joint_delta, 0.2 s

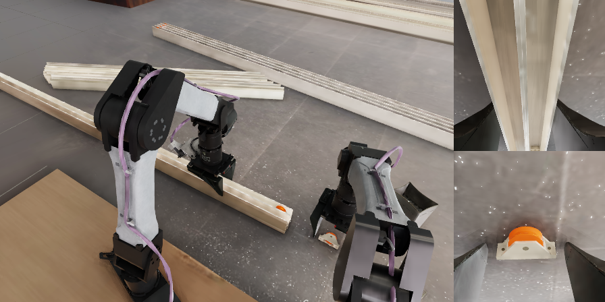R joints 32 154 140 -74 1 18, 404 34 15, 3 0 -100, 24 -97 1, 69. L joints 23 105 64 -50 0 -84, 296 318 43, -1 -1 -100, 96 29 -1, 41. Camera -39 -89 662, 48 56 -68, 76 -65 0

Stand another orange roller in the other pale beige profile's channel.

R501501503506501497501 L499502495506498504459
